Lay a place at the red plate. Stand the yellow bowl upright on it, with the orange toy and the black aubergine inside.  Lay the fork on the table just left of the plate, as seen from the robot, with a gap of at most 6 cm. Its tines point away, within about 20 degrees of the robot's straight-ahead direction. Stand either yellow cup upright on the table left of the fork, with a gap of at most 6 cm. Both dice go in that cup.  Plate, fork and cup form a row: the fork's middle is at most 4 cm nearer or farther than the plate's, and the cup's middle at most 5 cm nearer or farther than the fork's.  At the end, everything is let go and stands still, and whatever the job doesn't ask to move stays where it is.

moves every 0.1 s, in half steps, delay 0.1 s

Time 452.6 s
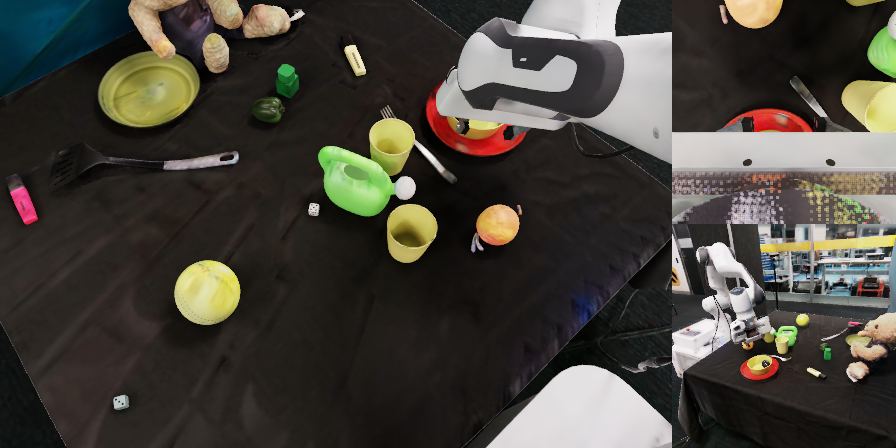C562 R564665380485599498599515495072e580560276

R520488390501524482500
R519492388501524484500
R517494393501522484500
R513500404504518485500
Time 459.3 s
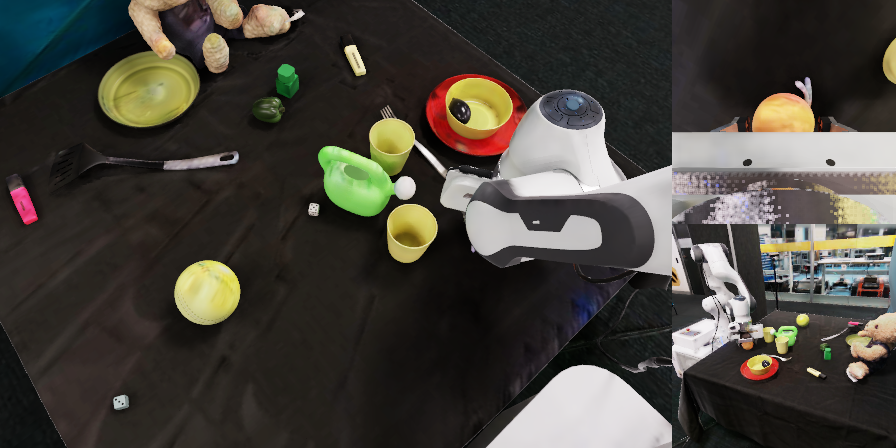C562 R568682349500600499596500473074e586556262

R500498500500500500492
R500498500500500500492
R499498498500500500492
R499498498500500500492
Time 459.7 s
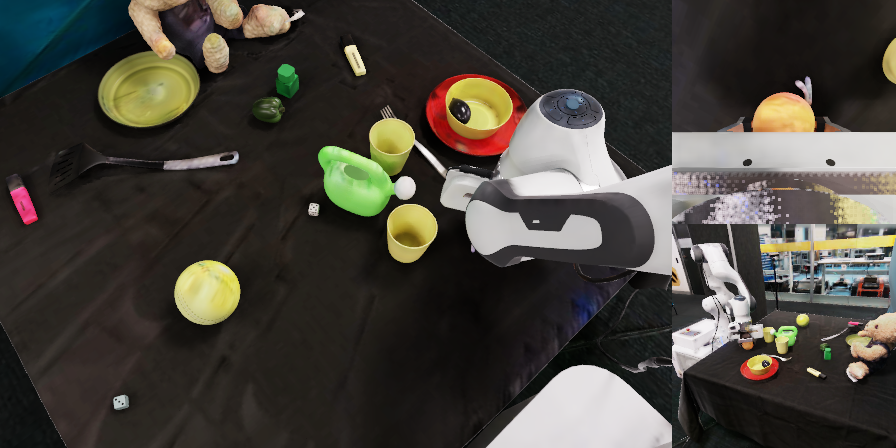C562 R568682349500600499596500473064e586556262

R499498498500500500495
R499498498500500500495
R499498498500500500506
hold
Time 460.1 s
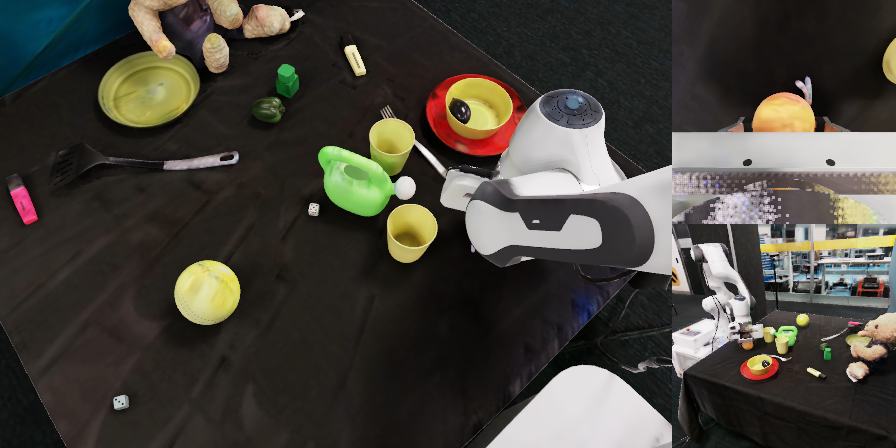C562 R568682349500600499596500473064e586556262

hold
hold
R500478500
R500458500
R502436528503496501500
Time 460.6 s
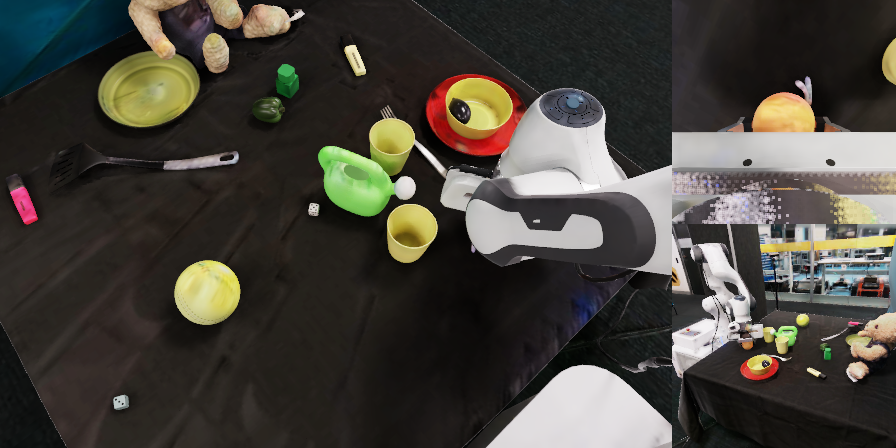C562 R568681349500600499596500473064e586556261

R505420555503492501500
R509430577502486499500
R514448593501482497500
R516470592501482497500
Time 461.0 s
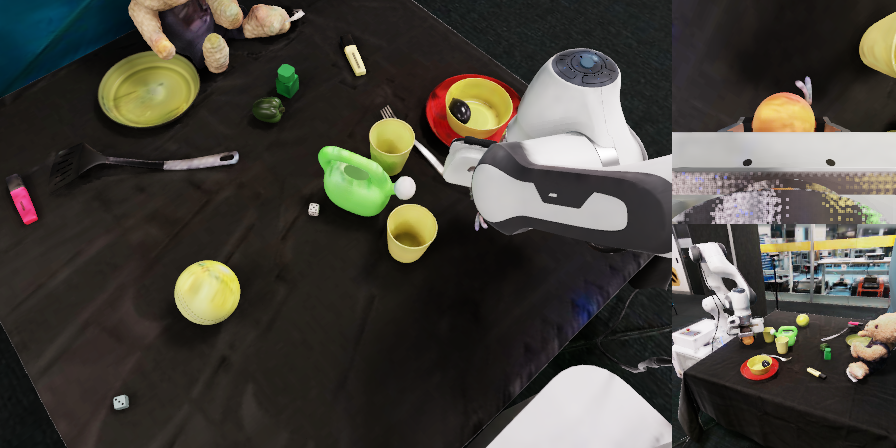C562 R568670355499600500597501477064e588555258

R514488597498480496500
R511502605498478496500
R509508606496480495500
R510514612497480495500
